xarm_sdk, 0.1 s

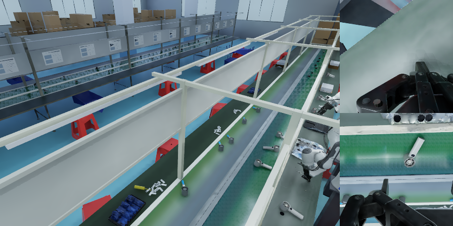R 345 -273 393, 45 1 -89, 2 100 2, 88. L 231 333 19, -30 -14 -94, 52 80 -29, 2. Camera 415 2119 1449, 54 -68 -49, -78 -62 0
right.set_servo_cartesian([345.1, -273.2, 392.6, 178.5, 26.7, 178.0])
right.set_gripper_position(850)
left.set_servo_cartesian([231.5, 332.5, 19.0, -163.1, -9.3, 144.0])
left.set_gripper_position(18)

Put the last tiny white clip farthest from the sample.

left.set_gripper_position(21)
